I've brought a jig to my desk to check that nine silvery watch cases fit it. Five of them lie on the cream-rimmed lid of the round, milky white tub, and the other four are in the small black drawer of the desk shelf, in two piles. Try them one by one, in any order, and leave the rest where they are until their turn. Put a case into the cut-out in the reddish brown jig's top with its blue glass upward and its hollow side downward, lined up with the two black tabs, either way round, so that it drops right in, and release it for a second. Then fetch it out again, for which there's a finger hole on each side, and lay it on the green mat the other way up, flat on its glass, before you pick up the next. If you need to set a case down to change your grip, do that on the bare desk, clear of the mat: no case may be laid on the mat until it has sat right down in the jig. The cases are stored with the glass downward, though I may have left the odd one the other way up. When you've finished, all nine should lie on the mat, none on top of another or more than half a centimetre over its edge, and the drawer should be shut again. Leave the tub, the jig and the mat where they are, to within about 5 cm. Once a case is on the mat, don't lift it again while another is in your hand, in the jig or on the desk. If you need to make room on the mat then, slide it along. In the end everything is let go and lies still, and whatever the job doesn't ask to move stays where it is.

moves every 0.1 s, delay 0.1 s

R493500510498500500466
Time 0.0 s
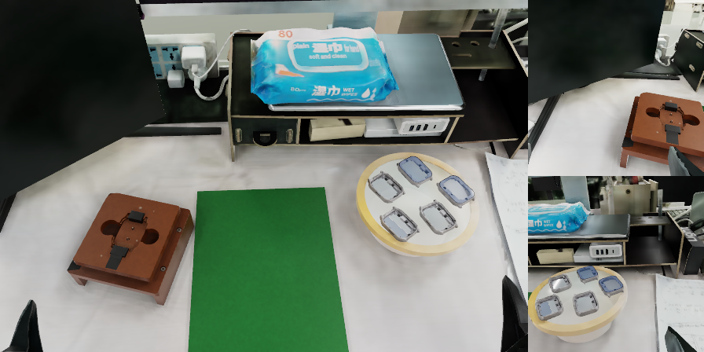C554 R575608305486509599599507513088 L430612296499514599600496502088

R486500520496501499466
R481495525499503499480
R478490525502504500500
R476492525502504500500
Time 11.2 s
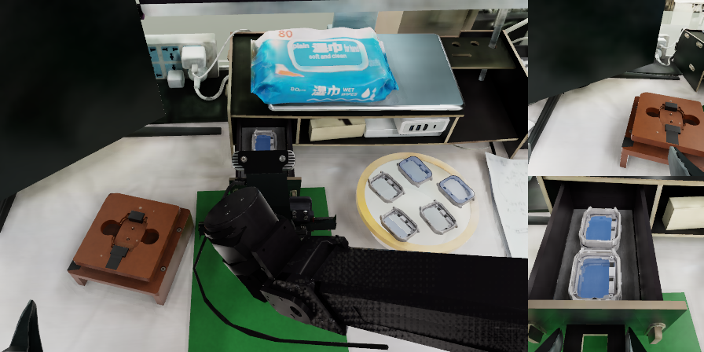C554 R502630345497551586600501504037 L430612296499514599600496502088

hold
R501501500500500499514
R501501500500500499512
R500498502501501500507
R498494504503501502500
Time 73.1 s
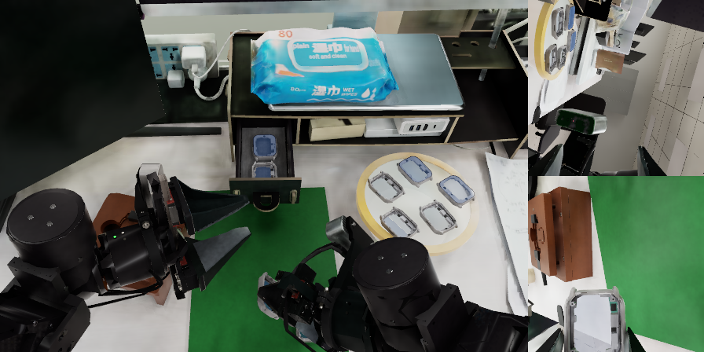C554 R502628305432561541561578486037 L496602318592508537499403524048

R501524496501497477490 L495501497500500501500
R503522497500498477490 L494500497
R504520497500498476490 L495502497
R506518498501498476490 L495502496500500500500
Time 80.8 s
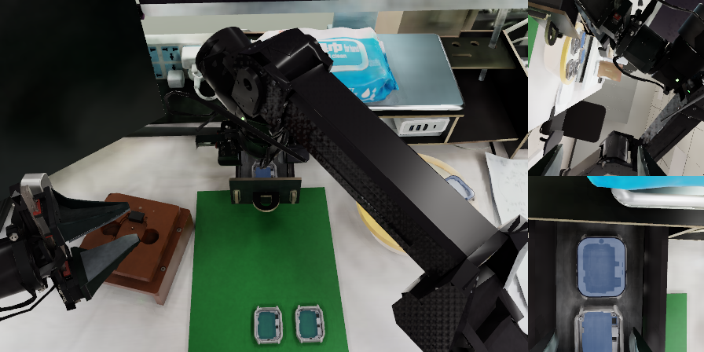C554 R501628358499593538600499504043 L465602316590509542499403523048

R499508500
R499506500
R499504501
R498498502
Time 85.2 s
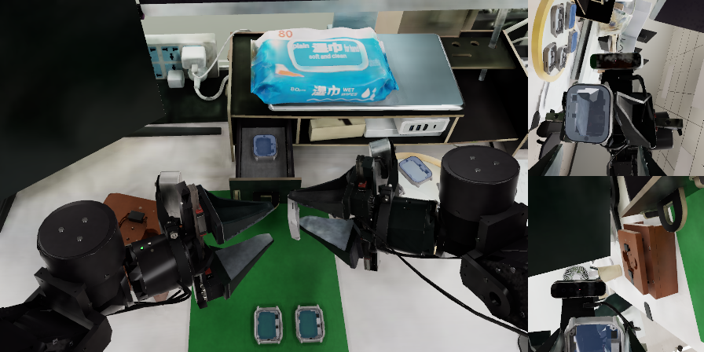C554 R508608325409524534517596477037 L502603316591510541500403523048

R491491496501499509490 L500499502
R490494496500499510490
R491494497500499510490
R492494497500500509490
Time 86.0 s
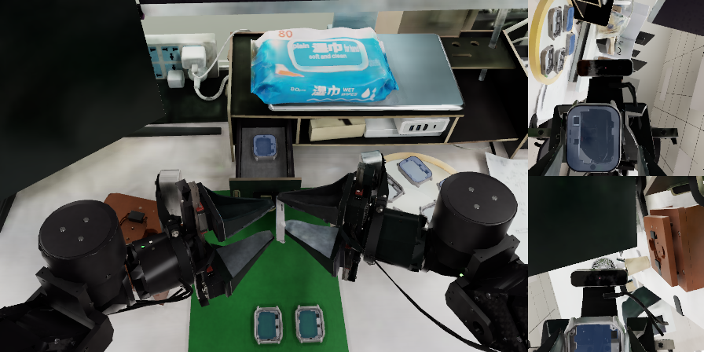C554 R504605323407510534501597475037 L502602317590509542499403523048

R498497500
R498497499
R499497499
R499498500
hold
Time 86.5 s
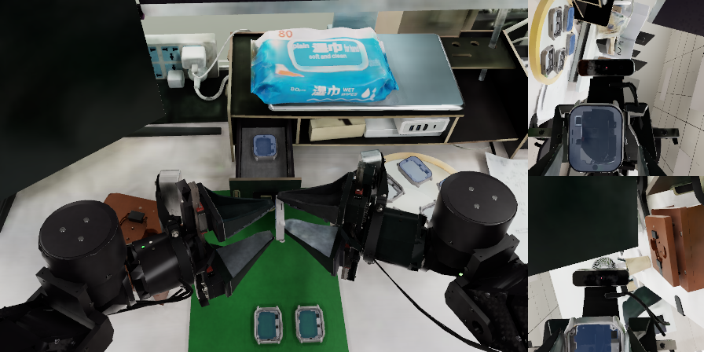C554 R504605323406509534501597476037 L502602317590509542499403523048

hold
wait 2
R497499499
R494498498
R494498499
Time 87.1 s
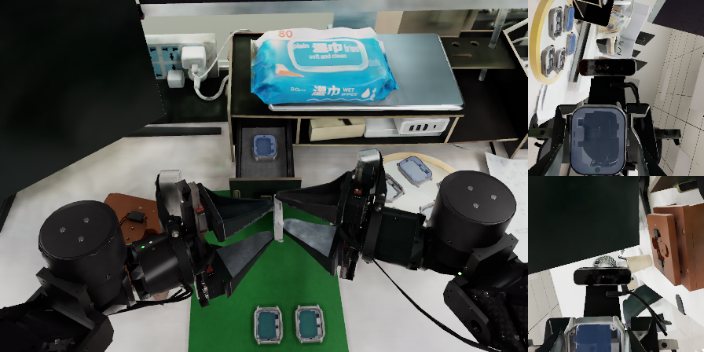C554 R503604322406509533501597476037 L502602317590509542499403523048

R498500501
hold
L500500500500500500480
L500500500500500500480
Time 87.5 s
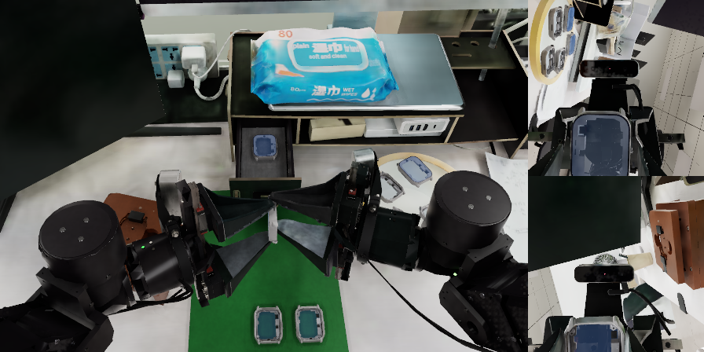C554 R502604322406508532501597477037 L502602317590509542499403523044

L500500500500500500489
L500501500500500500492
L500501500500500500492
L500500500500500500492
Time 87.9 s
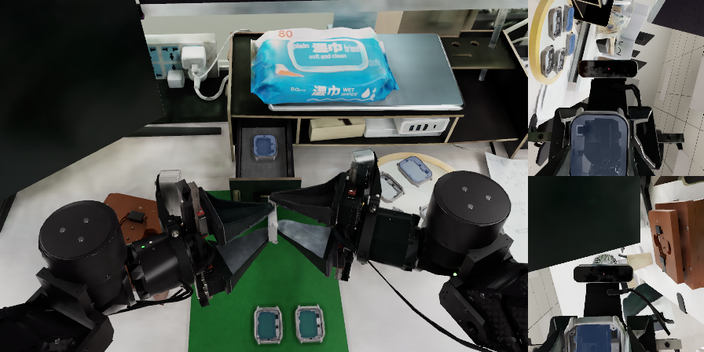C554 R502604322406509532501597476037 L502602317590509542499403523037

hold
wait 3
R501500501500501500514
R503500501500501500513
R502500500500500500508 L493501500501501503490
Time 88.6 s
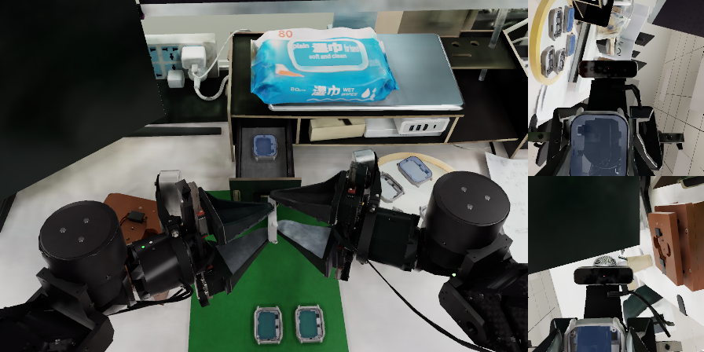C554 R502604323406509534501597476044 L502602317590509543499403523037

R500500497 L485502501501502505490
R500500496 L474507504502503510490
R499499496 L469512506503504514490
R499499496 L474511505503504513490
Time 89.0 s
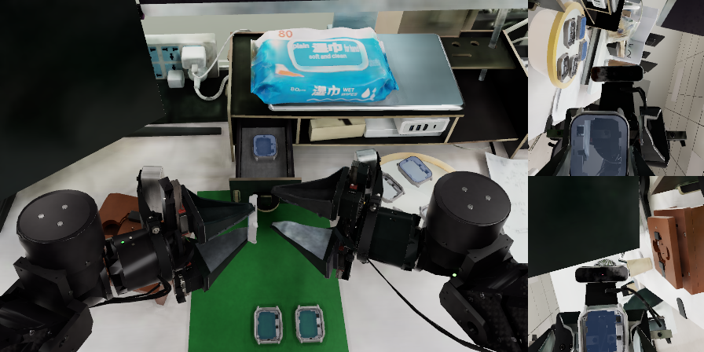C554 R503605323407509535501597476048 L495604318589517542508403522037

R499499497 L475514504504505513490
R499499498 L472515506504506514490
L473514506504505513490
L474517506504506515490
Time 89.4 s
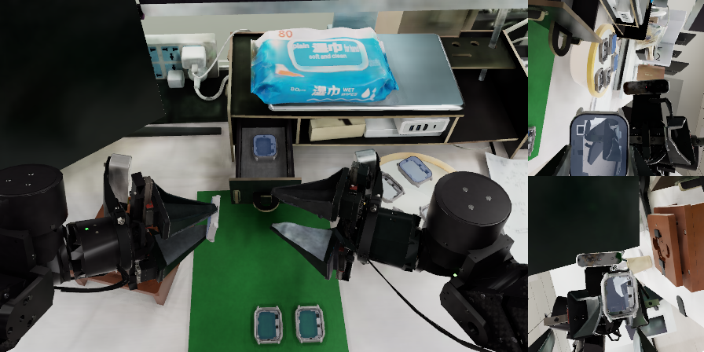C554 R502604322406509534501597476048 L484609321587531539526405518037

L472520507504507517490
L472519507504507519490
L475518504504507520490
L478517503504507521490
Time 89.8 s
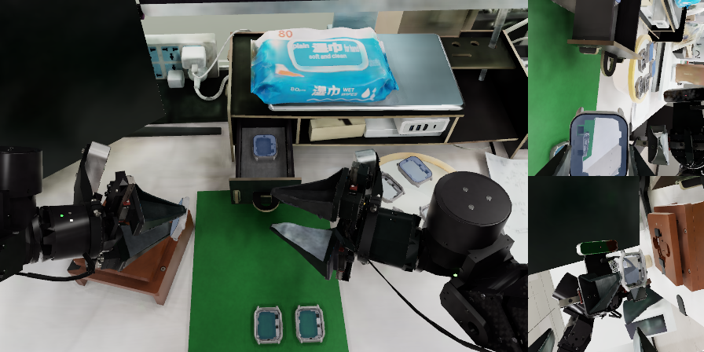C554 R502604322406509534501597476048 L474615324580548535547413511037

L479516504504506521490
L481514503505506521490
L483512503505506521490
L486510502504505521490
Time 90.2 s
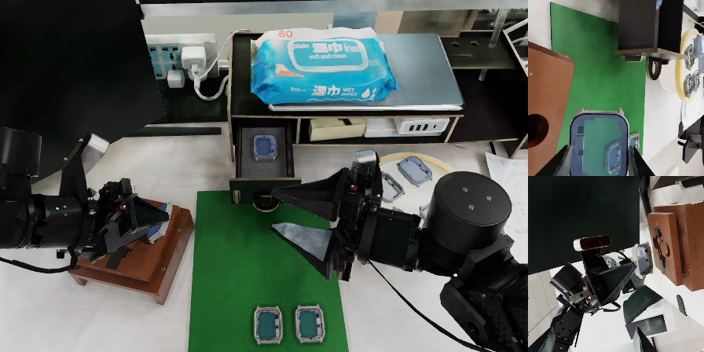C554 R502604322406509534501597476048 L467620326568566533569428502037

L489510501504505520490
L490509501504505520490
L489508502504505521490
L489506502504505521490
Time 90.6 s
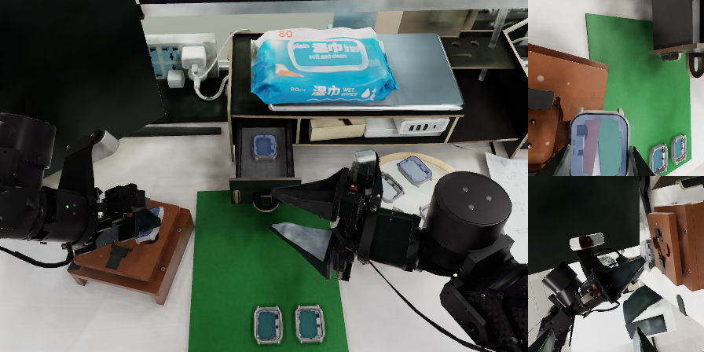C554 R502604322406509534501597476048 L463623327551580533585448493037

L490506501504505521490
L490506501504505521490
L490505501504505521490
L490505502504504520490
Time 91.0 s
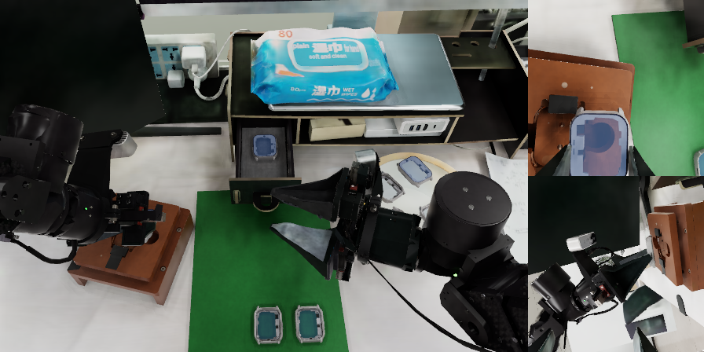C554 R502604322406509534501597476048 L461625328531589534595473485037

L490505502504504520490
L490504501504503517490
L490504501503503514490
L490504501501501508490
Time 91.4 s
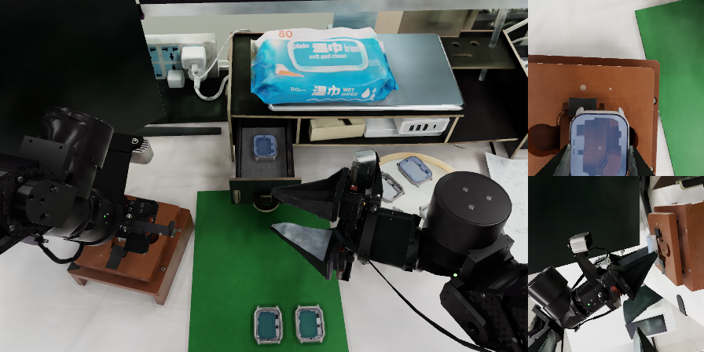C554 R502604322406509534501597476048 L458626328512592537598496478037

L491504502500500504490
L494504501
L496502501
L497501500
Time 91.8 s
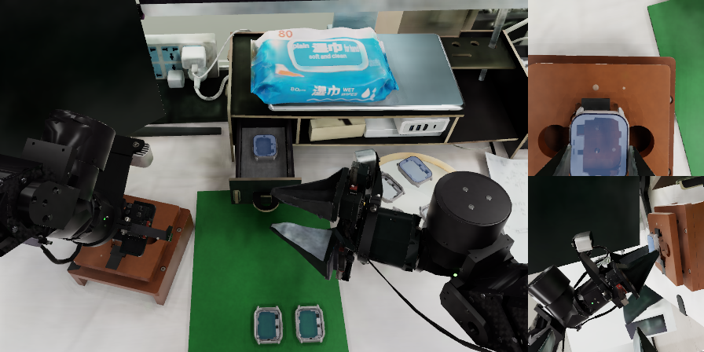C554 R502604322406509534501597476048 L456628329508592538597501477037

L498501500
L498501500
L498501500
hold
L498502500
L498503500
L498505500
L499506500
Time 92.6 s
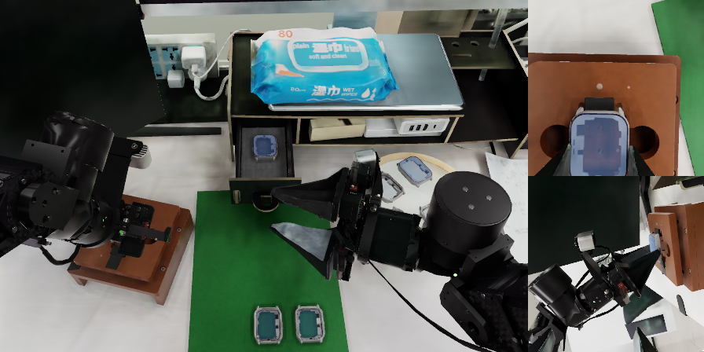C554 R502604322406509534501597476048 L455629329508592537597501477037

L500506501
L500505501
L500503501
hold
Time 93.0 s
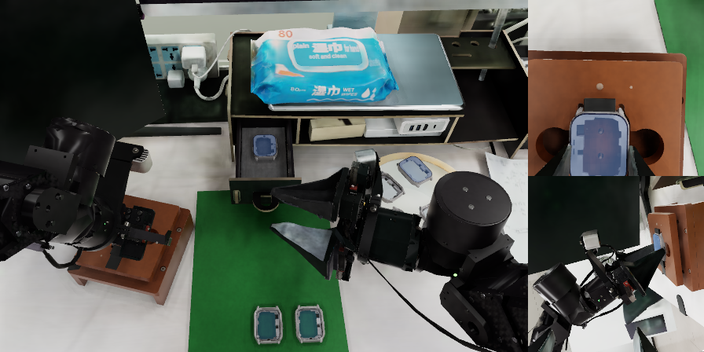C554 R502604322406509534501597476048 L455630329508592537597501477037

hold
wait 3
L500501501500500500514
L500500500500500500513
L501498502500500500508
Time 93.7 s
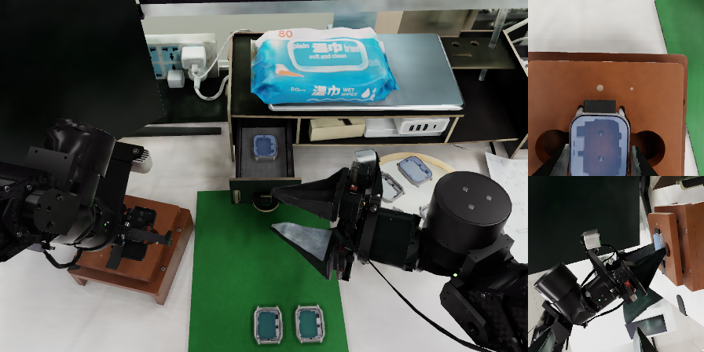C554 R502604322406509534501597476048 L455631329508592538597501477040

L502496505
L502496505
L502498504
L502500505
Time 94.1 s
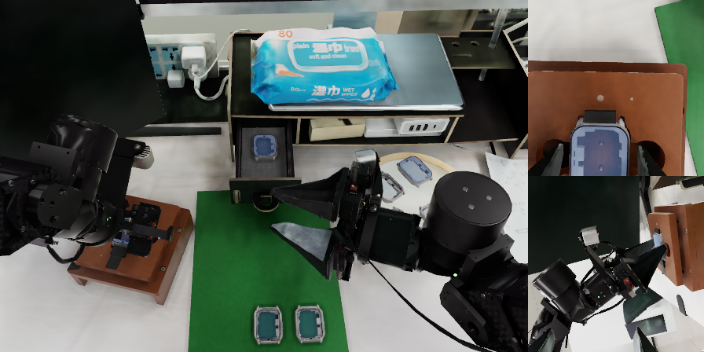C554 R502604322406509534501597476048 L456631331508592538597501477048

L501500504
L501499502
L501498501
L501498501
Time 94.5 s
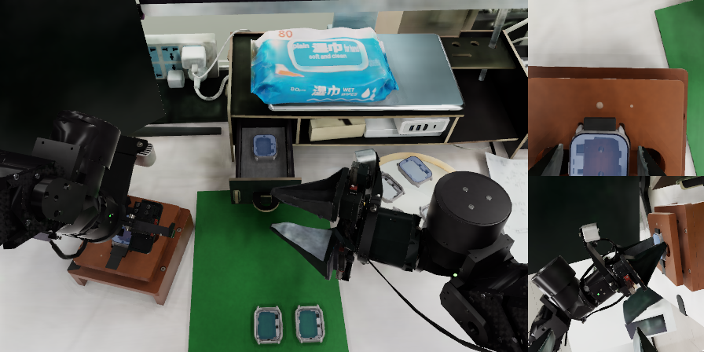C554 R502604322406509534501597476048 L456631331507592537597501477048

L501498501
L500498501
L500499501
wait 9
L500500500500500500481
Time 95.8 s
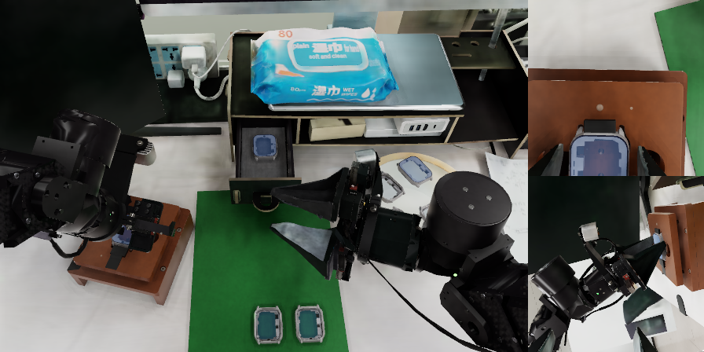C554 R502604322406509534501597476048 L456631332508592538597501477048

L500500500500500500481
L500500500500500500489
L500500500500500500492
L500500500500500500492
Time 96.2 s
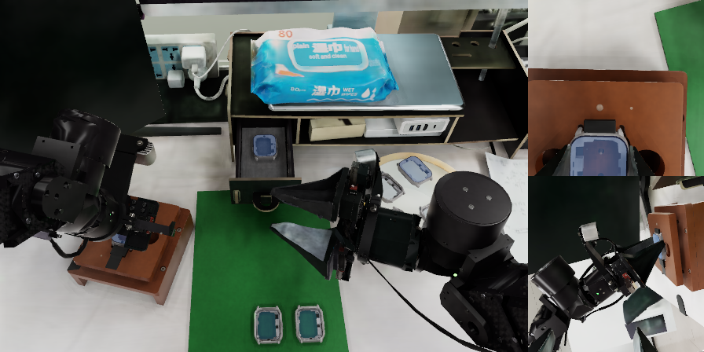C554 R502604322406509534501597476048 L456631332508592538597501477037

L500500500500500500492
L502490499499499497490
L505481498499498493490
L521471493497496486490
L537465487495495481490
L542470484494495480490
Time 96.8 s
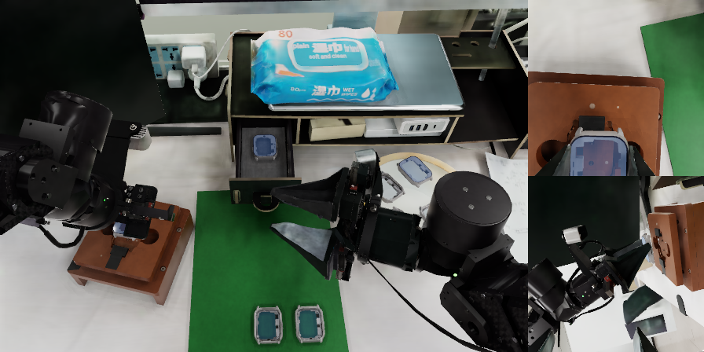C554 R502604322406509534501597476048 L460623332516592537598491481037

L538477485494495481490
L530483488495496484490
L531483489496495483490
L534483489495495480490
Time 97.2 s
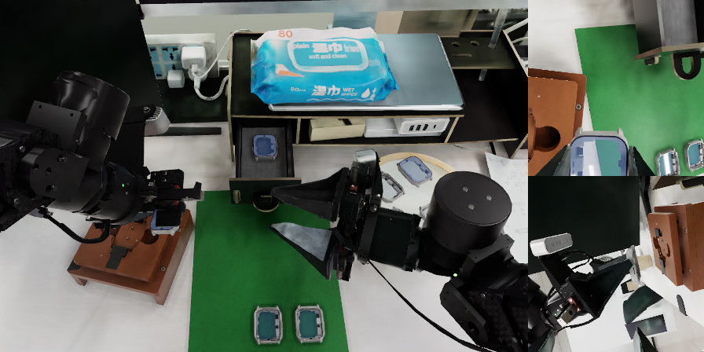C554 R502604322406509534501597476048 L473615328533588534594469488037

L534483491495494477490
L530486492495494477490
L526488494495494477490
L524488495495494476490
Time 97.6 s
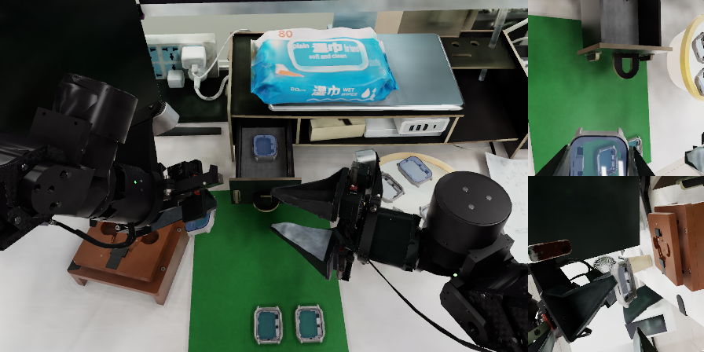C554 R502604322406509534501597476048 L484610326552578534584446497037

L521489496495495476490
L519489497496495476490
L516489498496495477490
L514489499496494477490
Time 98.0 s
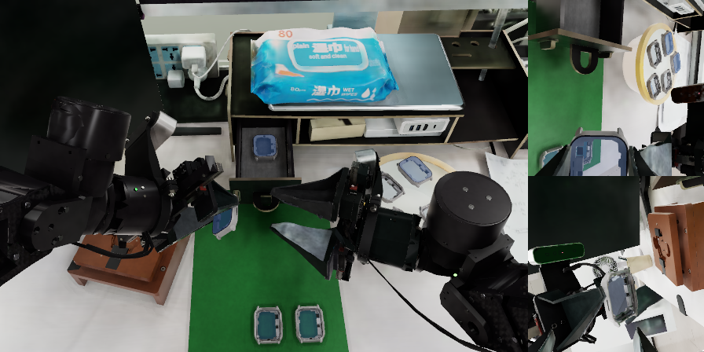C554 R502604322406509534501597476048 L490608324569563535565425507037

L513489500496494476490
L513489499496495476490
L514488499496495476490
L514488498497496477490
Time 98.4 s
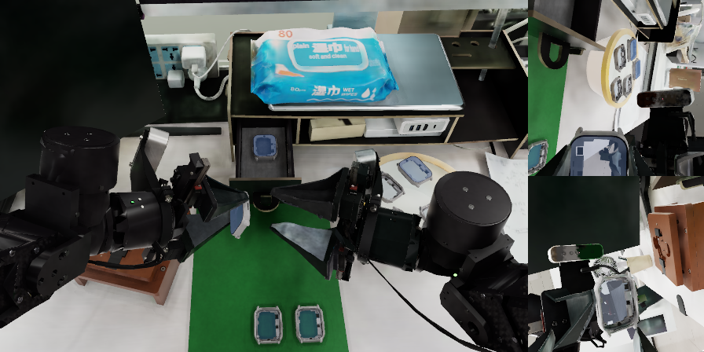C554 R502604322406509534501597476048 L494607324581544539541410517037

L510489499499498484490
L509491499499498485490
L509494498497497484490
L509495498497498485490
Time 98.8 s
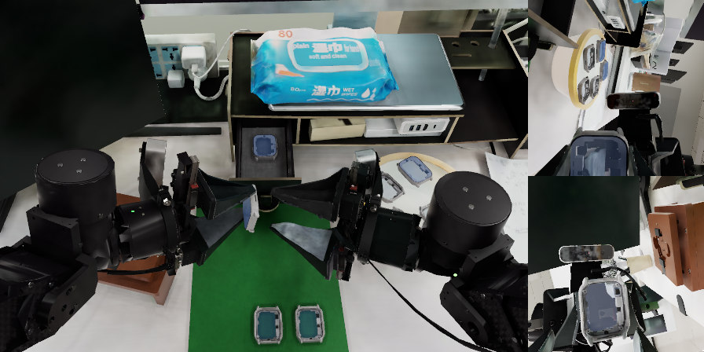C554 R502604322406509534501597476048 L497606324586528543520404521037

L508493499498498486490
L508493499499497486490
L507495499499497489490
L504495500500498493490
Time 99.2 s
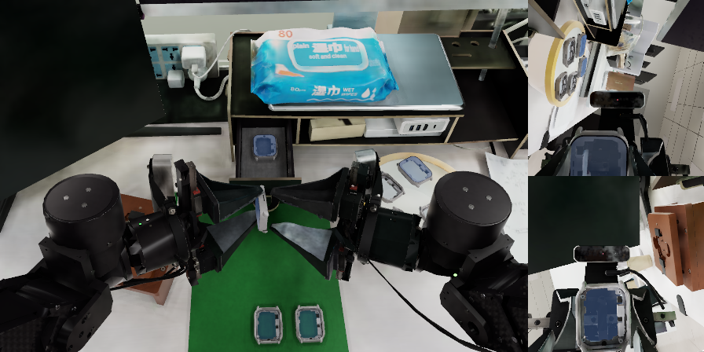C554 R502604322406509534501597476048 L500605324588515546503403525037

L501496500501500497490
L501498499
hold
hold
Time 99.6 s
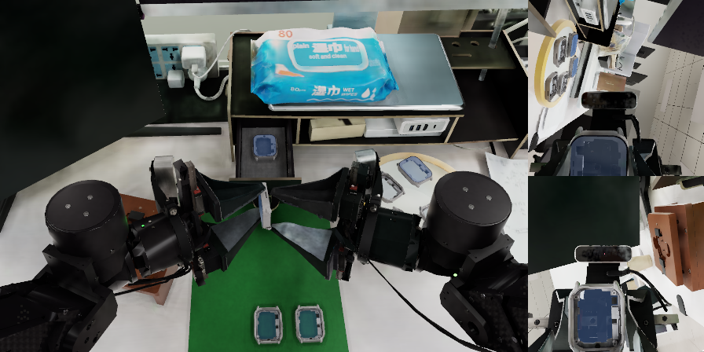C554 R502604322406509534501597476048 L500604325587511547499403524037

L504499499
L507499499
L507499500
L504498502
L501498502
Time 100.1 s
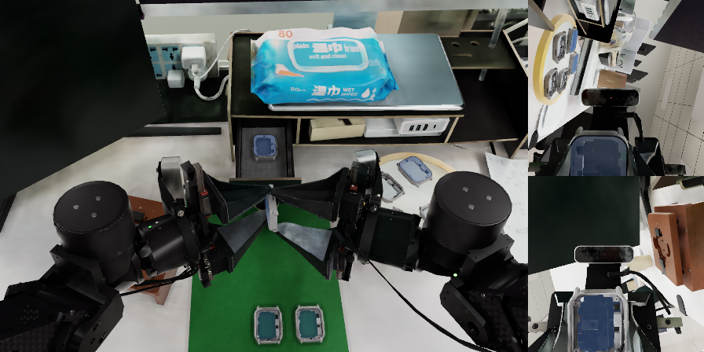C554 R502604322406509534501597476048 L502605324588511546500403524037

R501500500500500500480 L500499502
R500500500500500500480 L500498501
R500500500500500500489
R500500500501500500493
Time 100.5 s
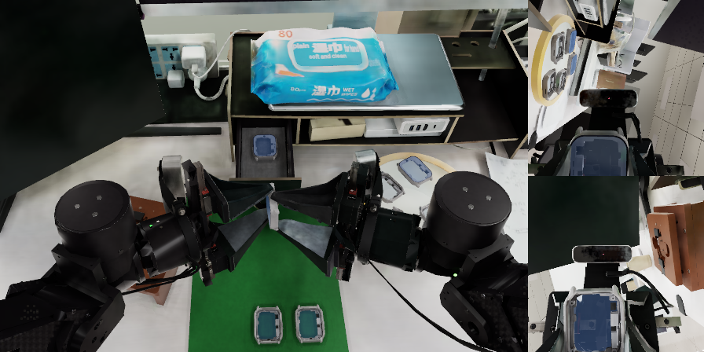C554 R502604322406509534501597476037 L502604324588511546499403524037

R500500500501500500493
R500499500501500500492
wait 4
L499500501500500500514
L497500501500500500513
R506503498500499497490 L492501500500500500508
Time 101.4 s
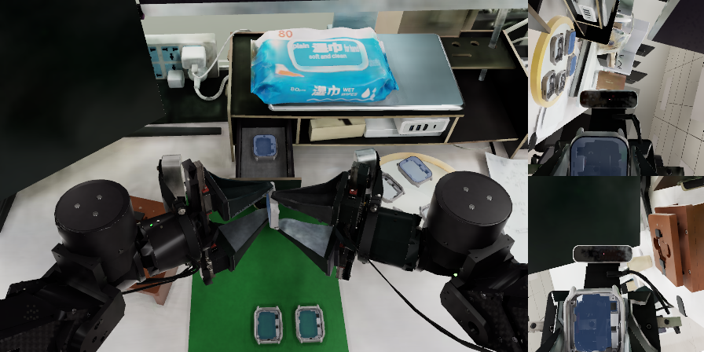C554 R502604322406509534501597477037 L502604325588511547499403524039

R512506496499499494490 L487500498
R503518488499499488490 L486500495
R491530481500499483490 L487500494
R490528484499499486490 L491501495
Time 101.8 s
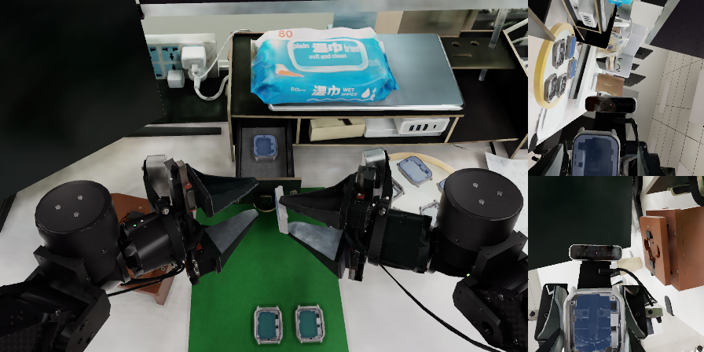C554 R504606320407516533510597480036 L498604325587511548499403524048

R489528486500500485490 L491501495
R486529485501500483490 L490501494
R487525486500499486490 L492501494
R488525488501500485490 L491500494500503500500
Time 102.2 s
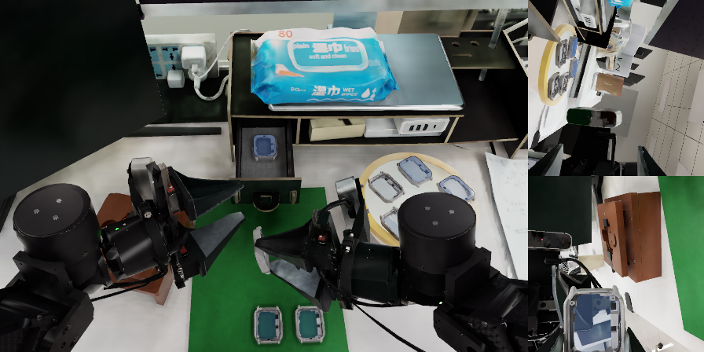C554 R499616313411533531528594483036 L494604324587511548499403524048

R485528488501500482490 L488501493500503500500
R489524490500500485490 L491501495
R492525491500500484490 L492501494
R491526491501501481490 L489501493
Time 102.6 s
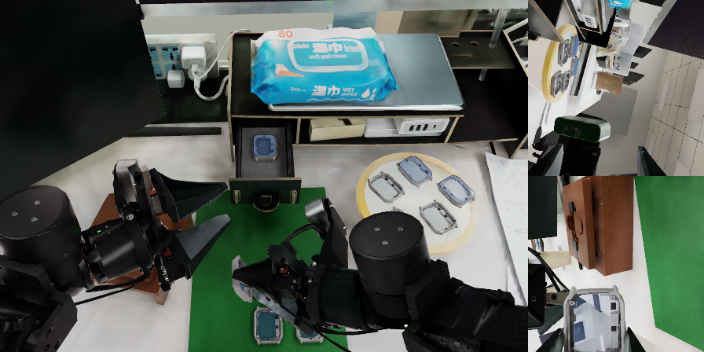C554 R494623308417547532545588487036 L490603322588510547498403524048

R490528489501500478490 L485500493501503500500
R493528491501500476490 L486501492501503500500
R497525493501500476490 L487501492500503500500
R499524493501500476490 L487501492
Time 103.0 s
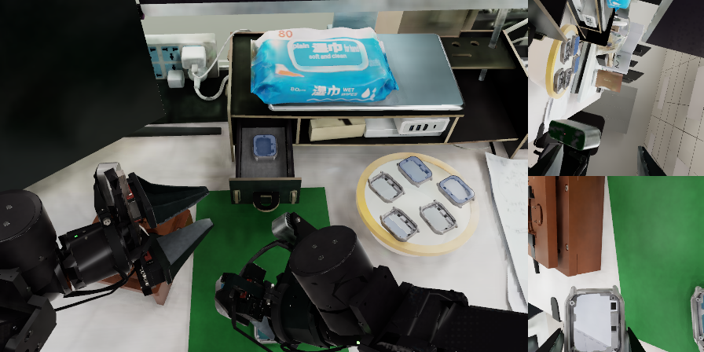C554 R489631305431564533566575492036 L485603321588510546498403524048

R502522495501500476490 L488501493
R503520495501500476490 L490501493501503500500
R505518496501500476490 L491501494501503500500
R506517496502499475490 L492501494501503500500
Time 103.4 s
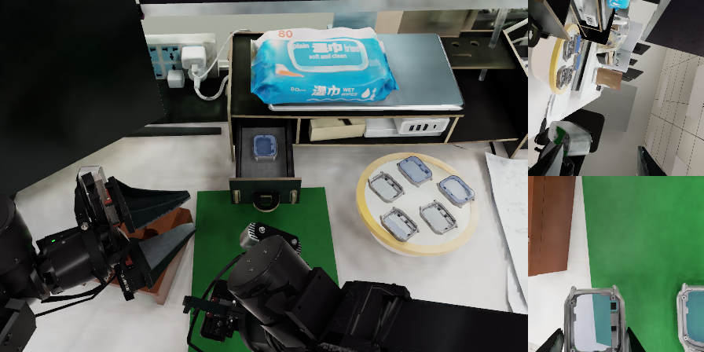C554 R487637303450579535583555496036 L480602319588510546498403524048

R507516497502500475490 L493501494
R508514497502500475490 L493502494
R509513497502500475490 L493502494
R510513498502500475490 L493501494500503500500
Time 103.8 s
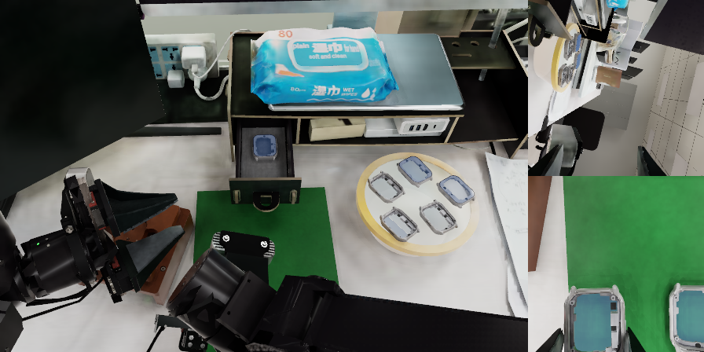C554 R486640303472588538595530501036 L477602318589509545498403523048

R511513498502500475490 L493501494500503500500
R512512498502500475490 L493501494500503500500
R512508498501500483490 L496502495
R512507498500501490490 L496502495
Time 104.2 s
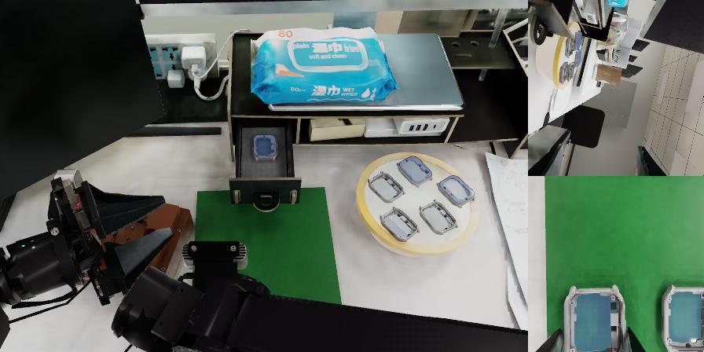C554 R487644302494591541600505504036 L474602317589509544498403523048

R509507500500501495490 L495502495
R508506501501501496490 L496501495
R507507500501501497490 L499502496
R507509500501502497490 L500502496
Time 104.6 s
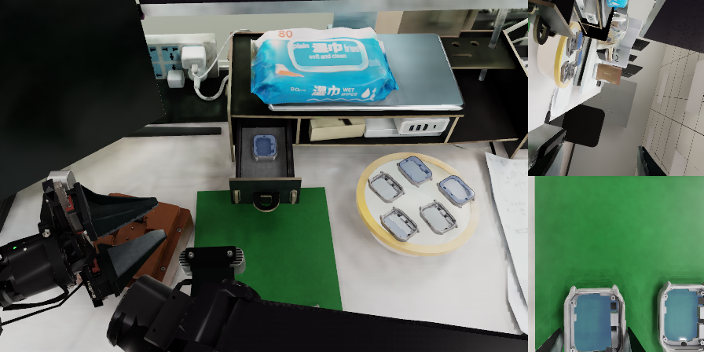C554 R487646302496591541600502505036 L472602317589509544498403523048

R507507501500502497490 L500502497
R508505501500502497490 L500502497
R507503500500501497490 L501502497
R507503500500501497490 L501502498
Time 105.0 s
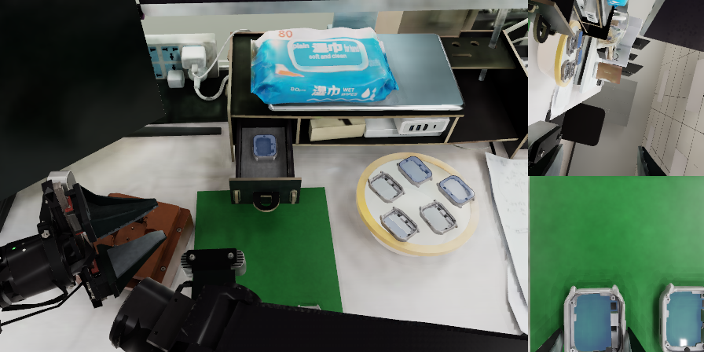C554 R488647302496591542600502504036 L472602316590509543498403523048

R507502500500502497490
R507502499500502497490
R506502499500501497490
R504501500
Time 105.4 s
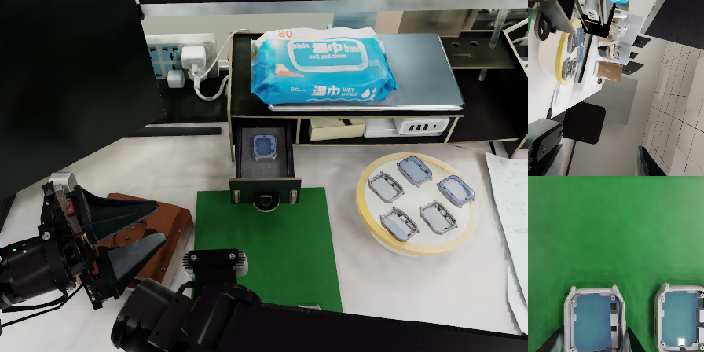C554 R488647302498591542600501504036 L472602316590509543499403523048

R503501500500501499514
R502501500500501499507
hold
hold
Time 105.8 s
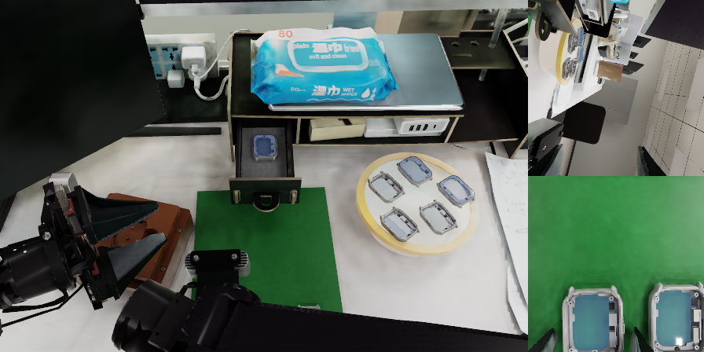C554 R489648302500591542600499503044 L472602316590509543499403524048

hold
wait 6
R500488501500500503500 L506503509501501508495
R501476501500500506500 L512507518503501515495
R507467502499500511500 L516512526503500518500
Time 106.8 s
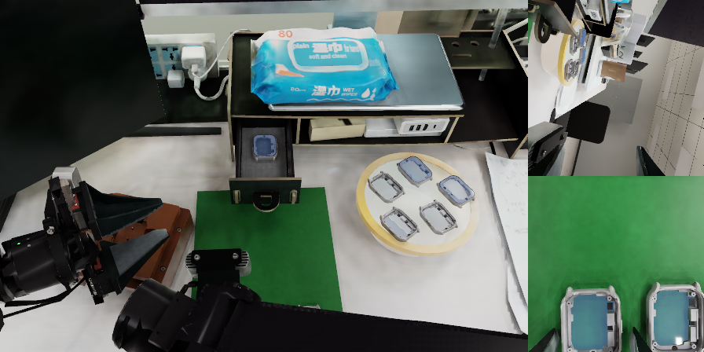C554 R490646302499591542600500503043 L474602318590513541504402522045

R513465503498500514500 L517516529502499517500
R514468504497501514500 L517515529502498515500
R514471505498500515505 L517513530502498515500
R517475505498499515505 L517513531502499515500
